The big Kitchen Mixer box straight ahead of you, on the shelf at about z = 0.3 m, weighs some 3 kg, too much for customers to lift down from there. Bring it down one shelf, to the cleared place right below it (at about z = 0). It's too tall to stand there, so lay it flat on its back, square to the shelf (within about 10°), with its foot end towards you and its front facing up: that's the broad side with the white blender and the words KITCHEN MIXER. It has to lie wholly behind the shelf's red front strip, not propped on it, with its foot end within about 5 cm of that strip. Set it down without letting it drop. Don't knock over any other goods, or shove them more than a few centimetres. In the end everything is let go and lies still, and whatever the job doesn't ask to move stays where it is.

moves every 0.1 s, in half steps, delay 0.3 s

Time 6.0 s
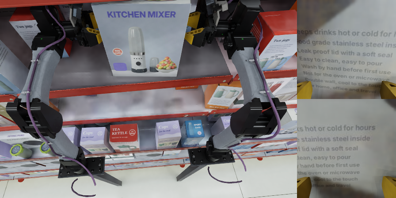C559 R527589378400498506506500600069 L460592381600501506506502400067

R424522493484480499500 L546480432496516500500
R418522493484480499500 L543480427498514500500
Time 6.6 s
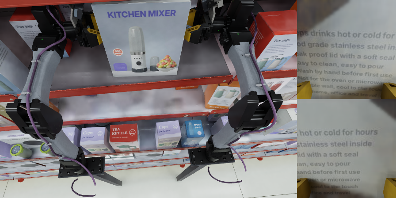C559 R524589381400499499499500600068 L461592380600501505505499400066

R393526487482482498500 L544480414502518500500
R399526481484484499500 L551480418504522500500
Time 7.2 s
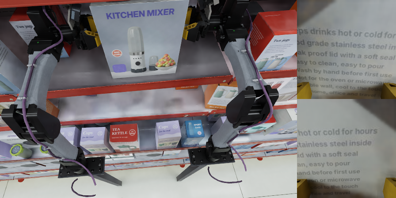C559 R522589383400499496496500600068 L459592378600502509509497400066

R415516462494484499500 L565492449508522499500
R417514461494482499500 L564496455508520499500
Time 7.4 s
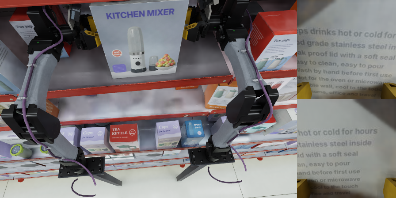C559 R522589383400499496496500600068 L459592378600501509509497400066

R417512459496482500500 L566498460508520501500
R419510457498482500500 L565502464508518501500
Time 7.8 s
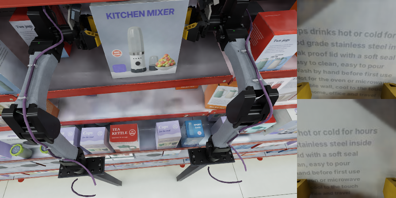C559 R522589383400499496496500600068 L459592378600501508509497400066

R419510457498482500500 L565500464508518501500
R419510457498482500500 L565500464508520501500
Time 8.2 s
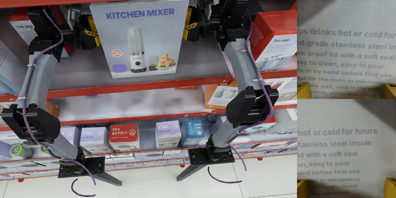C559 R522589383400499496496500600068 L459592378600501509509497400066

R419510457498482500500 L565500464508520499500
R419510457498482500500 L565500464508520499500
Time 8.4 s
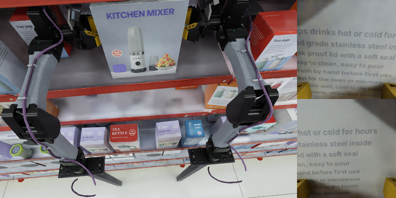C559 R522589383400499496496500600068 L459592378600501509509497400066

R423492439512482501500 L570490436520526500500
R427474421526482502500 L574480408534530499500
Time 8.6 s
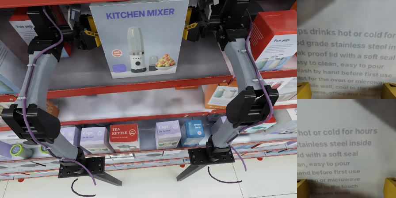C559 R522589383400499496496500600068 L459592378600501509509497400066

R429470417530482505500 L575478400538530499500
R428468401540480506500 L566476391546528500500
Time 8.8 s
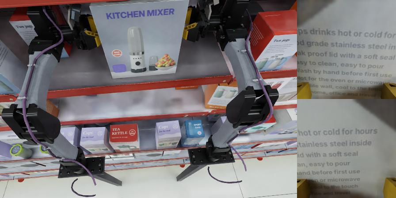C559 R522589383400499496496500600068 L459592378600501509509497400066

R428468387546478506500 L556476386552528501500
R429468375552478507500 L548478384554528501500
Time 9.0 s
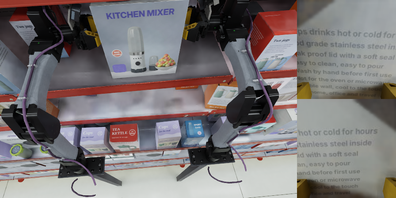C559 R522589383400499496496499600068 L459592377600501510510499400066

R429472371554476507500 L542482383554526501500
R433478376554476507500 L540488387552526503500
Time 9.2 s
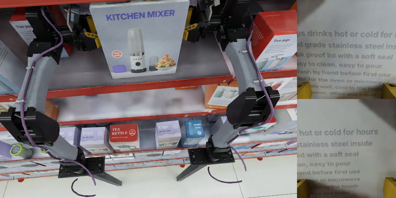C559 R522588381400499496496495600068 L459591376599501512511505401066

R436484382552478507500 L538492393550526502500
R440488386550478506500 L533496399550522502500
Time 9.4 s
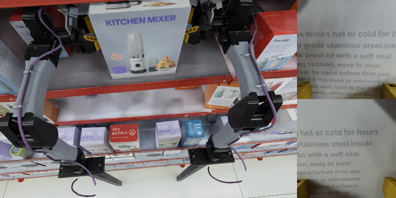C559 R522587378400499497497489599068 L459590373599501512512512401066

R443492391550480506500 L531500404548520502500
R447496395548480506500 L530504410548516502500
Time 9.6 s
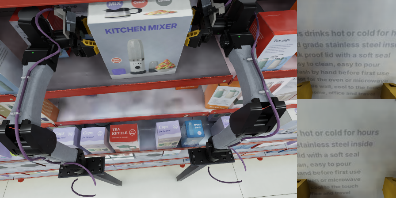C559 R522585372400498496497476597068 L459589367599500512511525404066

R453500399548482506500 L529504416546514502500
R462504408546488506500 L531508420544512502500
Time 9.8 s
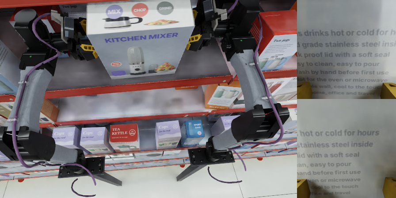C559 R522585367400498495496466594068 L459588362599500511510535407066

R473506419546492506500 L535510425544510500500
R471504437534492505500 L533510443532510499500
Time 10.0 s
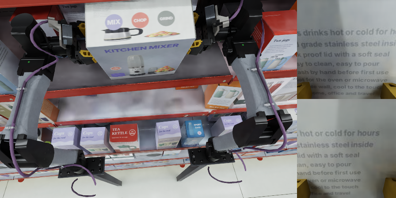C559 R522584363400499494495459591068 L459588358600500510509543410066

R477506448532494505500 L532510451528508498500
R480506454528498504500 L532510459526506498500
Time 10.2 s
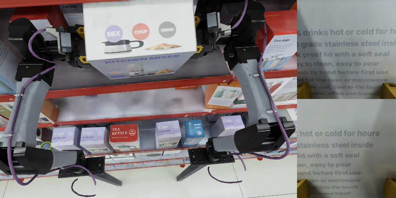C559 R522585357400499493495447585068 L459588352600500509507554416066

R482506454528500506500 L532512459524504498500
R482506458526500506500 L531512463524504498500
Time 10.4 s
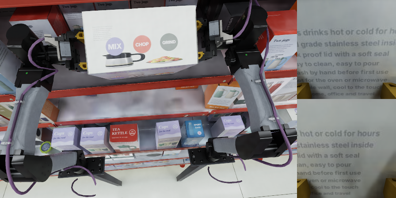C559 R523585354400499492494441580068 L460588349600500508506560420066

R481504464522500506500 L529510470520502498500
R483504470520500506500 L528510476516500497500
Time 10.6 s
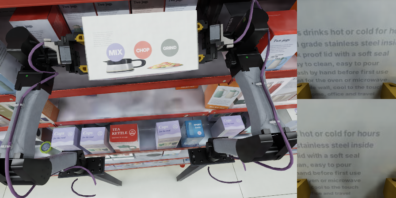C559 R523586351400499492495436577068 L460589346600499507506565424066

R482502472518500506500 L526508480516500495500
R484502473518500506500 L526508480516498495500
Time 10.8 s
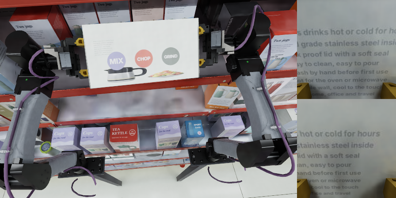C559 R523586348400499492495431573068 L460590344600499506505570428066

R484500478516500505500 L525506486512498495500
R481498482512500505500 L525504492508498495500
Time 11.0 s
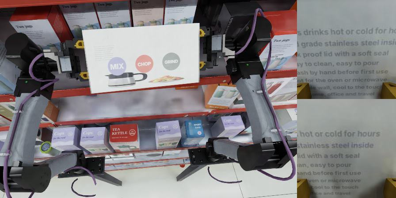C559 R523587346400499492495429570068 L461590342600499506505572431066

R481496486508500505500 L524502496504498496500
R481496488506500505500 L524502498504498496500
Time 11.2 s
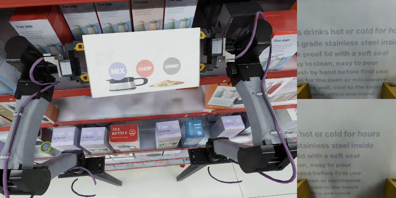C559 R523588345400499492495426567068 L461591341600499506505575434066

R481496486506500505500 L524502498
R481494488506500505500 L524502498
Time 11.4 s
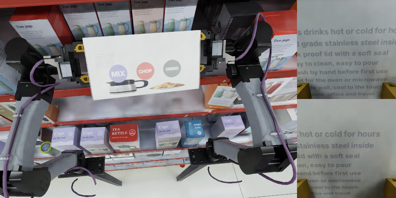C559 R523588345400499492495425566068 L461591340600499506505576435066

R481494486506500505500 L524500498
R481494486504500504500 L524500500
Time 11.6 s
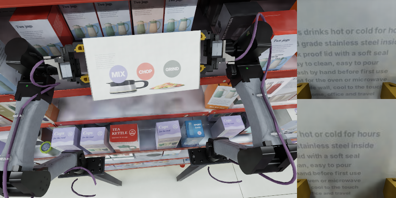C559 R523588345400499492495425566068 L461591340600499506504576435066

R481494486 L524500500
R480496472510498503500 L529500491506500497500
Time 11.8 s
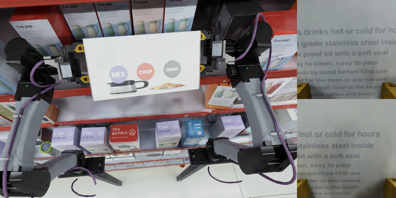C559 R523588345400499492495425566068 L461591340600499506504576435066

R478496458514496503500 L532502481510502497500
R479490442528496504500 L533494463524504496500
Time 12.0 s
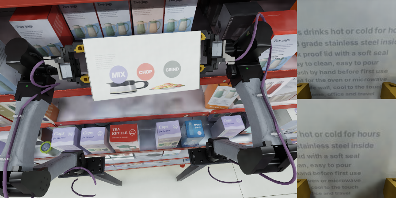C559 R523588345400499492495425566068 L461591340600499506504576435066

R480482430539496507500 L533486447537506495500
R481464416551494509500 L528466430549506494500
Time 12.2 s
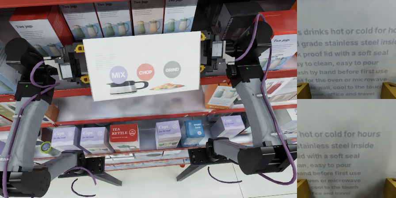C559 R523588344400499492495424565068 L461591340600499506504577436066

R483446402561494509500 L525448418559508495500
R482430412551494509500 L523430426549508494500
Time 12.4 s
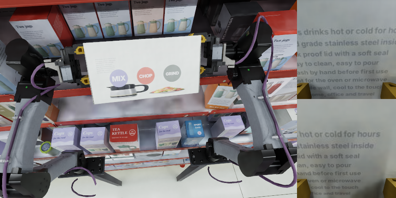C559 R524589343400499492496422563068 L461592339600499505504579438066

R481414416543494508500 L520416430541508496500
R481402420536492507500 L518402429535506495500
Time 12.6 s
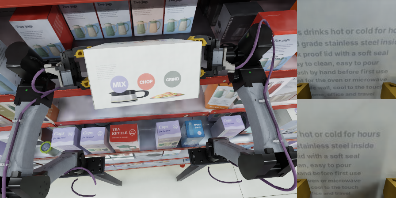C559 R524590341400499492496420559068 L461592337600499505504581442066

R479396422532492507500 L518392427530506497500
R480400428526494506500 L516388427526506496500
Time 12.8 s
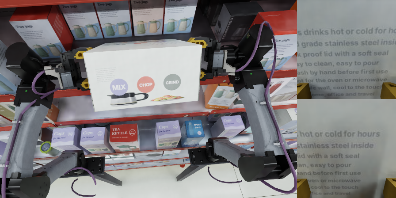C559 R524590340400499492496419558068 L461593336600500505503582443066

R480406434520494506500 L516390427524506496500
R480412436516494505500 L516396429518506496500
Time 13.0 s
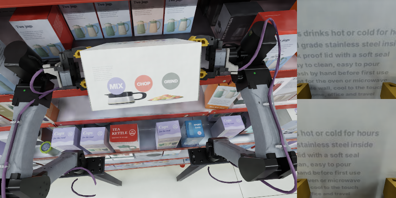C559 R524587338400499492496419559068 L461592336600500505503581441066

R482416436512494505500 L516398429514506495500
R483418438506494505500 L520400428510508495500
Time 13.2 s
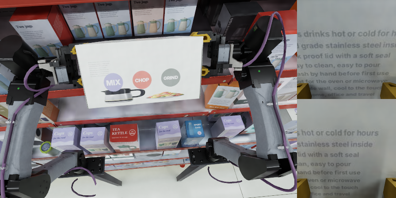C559 R524581336400499491495421561068 L461587335600500505503579439065

R488418437504496502500 L523400424508510497500
R488422435498496502500 L521404424502508496500
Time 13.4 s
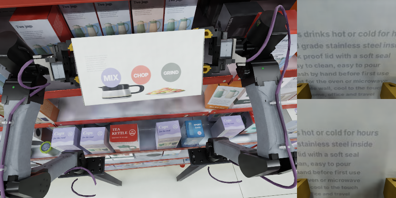C559 R523578336400499491495423564068 L461583334600500505504576435065

R488426433494496501500 L521408420500508496500
R490436427486496501500 L520420413494508495500
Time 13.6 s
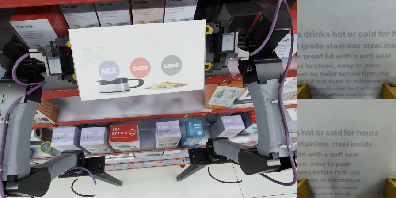C559 R523575336400499491495428569068 L461580334600500506504572430065

R491442425480496500500 L518426411488508495500
R492458431476496500500 L517442419484508495500
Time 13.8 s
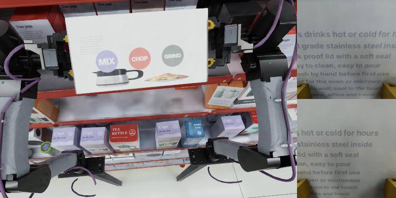C559 R523572335400499492495433574068 L461577333600500506504566425065

R492472437472496500500 L516454427482508496500
R491480441474496500500 L515458425486506495500
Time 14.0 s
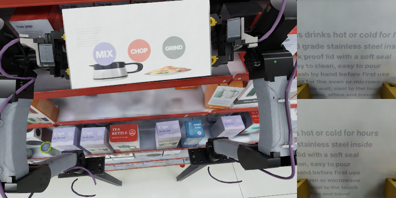C559 R523570334400499492494438578068 L461575331600500506504561421065

R492480437476496500500 L515458423488506495500
R492488433478494500500 L513462421494504495500
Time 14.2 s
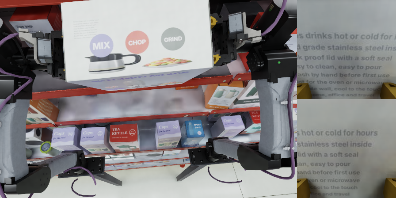C559 R523569333400499493494450587068 L461575330600501506505547412065

R492498431478494500500 L511470423494504495500
R492514435478494500500 L508490428494504495500
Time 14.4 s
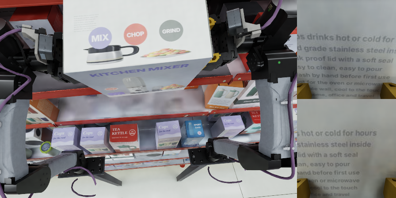C559 R523569333400499493494461592068 L461576330600501506505534406065

R491524441480494500500 L508506436492504495500
R488536449486494501500 L507520448498504496500
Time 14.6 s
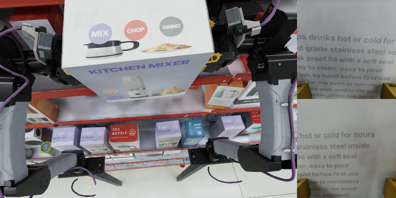C559 R524570333400499494494469595068 L461576329600501506506527404065

R488540455494494501500 L506522456508502495500
R490542459508494503500 L506524460520502496500
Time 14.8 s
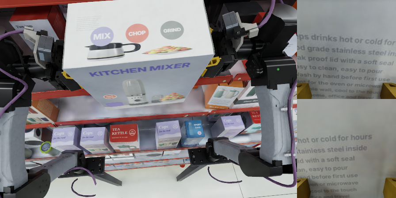C559 R523572331400499493494480598068 L461577326600501506506518402065

R490542459516492505500 L506522460530502497500
R490542457528492506500 L506520458540504498500
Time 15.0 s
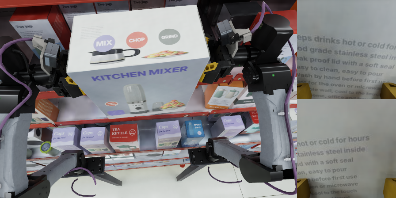C559 R523578330400499493493493600068 L461584324600502506506503400065

R490540455536492507500 L506520456549504496500
R490510453539492507500 L508498457553504497500
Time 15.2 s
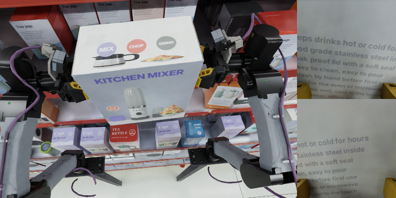C559 R523588331400499495495505600068 L461593325600502507507492401065

R490508451543492508500 L508498457556504497500
R490514451547492508500 L508498457560504497500
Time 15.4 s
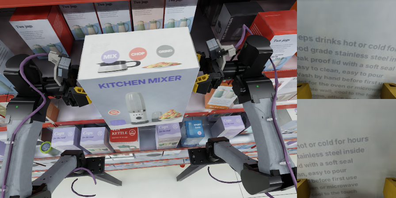C559 R523596332400499495495509599068 L460600325600502507507488401065

R490514449547492508500 L506496454560504499500
R488522451547492508500 L506506456560504499500
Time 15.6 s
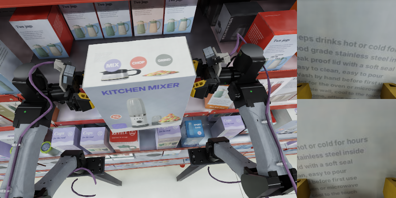C559 R523601332400499495495510599068 L460606325600502507507487401065

R488524455549492508500 L506510460562504499500
R490514455551492509500 L507506462564504500500
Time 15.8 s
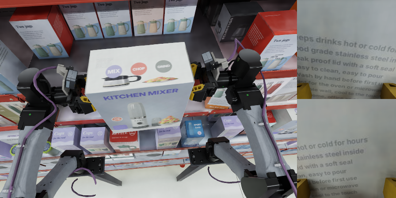C559 R523607331400499495494507600068 L460612325600501507507490401065

R490518457553492509500 L507510464564504500500
R490518459561492509500 L507510466570506500500
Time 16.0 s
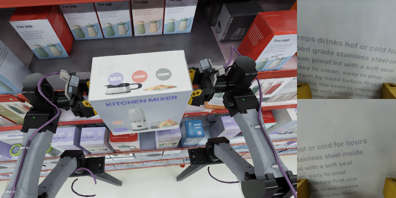C559 R522613331400499494494507600068 L460617324600501507507491401065

R490508457561492509500 L507498466570506500500
R489512463561492509500 L507504470570506500500
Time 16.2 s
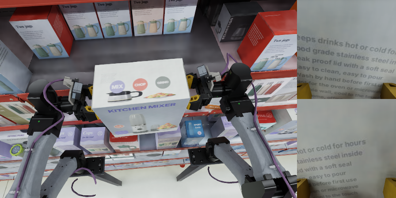C559 R522618330400499494494507600068 L460622324600501507507491401065

R487516469563490510500 L506506476570506500500
R487512469563490510500 L506502478570506500500
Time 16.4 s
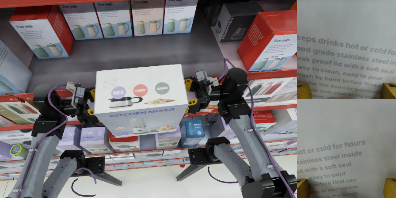C559 R522625330400499494494504600068 L460630324600502507507494400065

R487518471563490510500 L508508481570506500500
R486520473565488510500 L507510485572506500500
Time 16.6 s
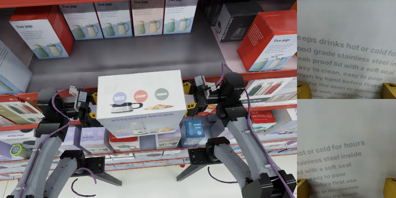C559 R522630330400499494494502600068 L460635324600502507507497400065

R486508473565488510500 L507500487572506500500
R486514475559488509500 L507506489566504502500
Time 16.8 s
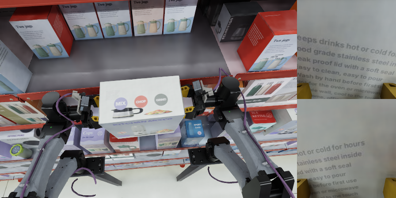C559 R522636330400499494494499600068 L459641324600502507507499400065

R486516473557486509500 L507508489562504501500
R487506471555486509500 L507496489562504501500
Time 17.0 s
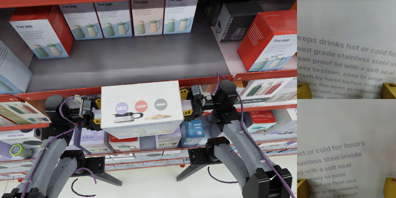C559 R522640330400499494494496600068 L459646324600502507507502400065

R486512475545486508500 L507506495550504500500
R486516477538486507500 L506512501544504500500
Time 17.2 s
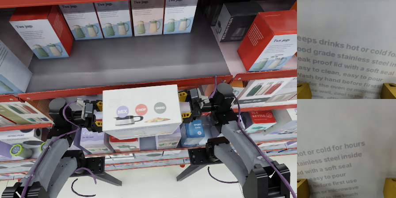C559 R522647330400500494494494600068 L459653324600502508508504400065

R486500477539484509500 L506494499546504500500
R485500485533484509500 L506496505540504500500
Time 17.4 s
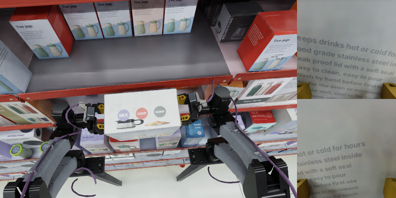C559 R521652330400500494494493600068 L459657324600502508508504400065

R483498490531482509500 L505496512536504499500
R481494506529484509500 L508496529532504499500
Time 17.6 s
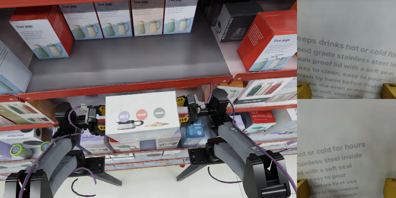C559 R521657330400501495495495600068 L459662324600502508508502400065

R480492516527484508500 L507496539528504498500
R480488516519484508500 L509488539522506498500
